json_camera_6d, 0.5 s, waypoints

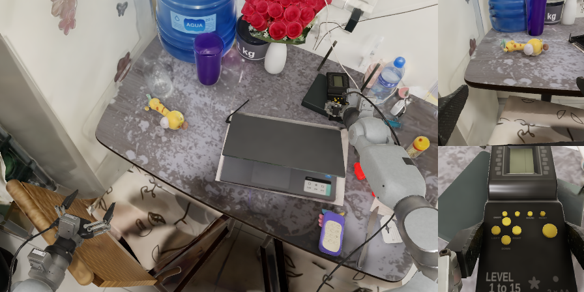R 399 -144 1345, 3 -36 93, 100 6 -1, 75. L -322 131 1070, 30 -69 66, 95 29 -12, 100. Camera 1177, 2 -45 -89
{"right": {"position": [0.399, -0.144, 1.345], "rotation": [0.048, -0.932, -0.360, 0.998, 0.056, -0.010], "gripper": 0.075}, "left": {"position": [-0.322, 0.131, 1.070], "rotation": [0.108, -0.660, -0.744, 0.949, 0.292, -0.121], "gripper": 0.100}}

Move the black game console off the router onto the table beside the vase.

{"right": {"position": [0.386, -0.147, 1.308], "rotation": [0.048, -0.932, -0.360, 0.998, 0.056, -0.010], "gripper": 0.034}, "left": {"position": [-0.321, 0.130, 1.070], "rotation": [0.109, -0.660, -0.743, 0.949, 0.292, -0.120], "gripper": 0.100}}
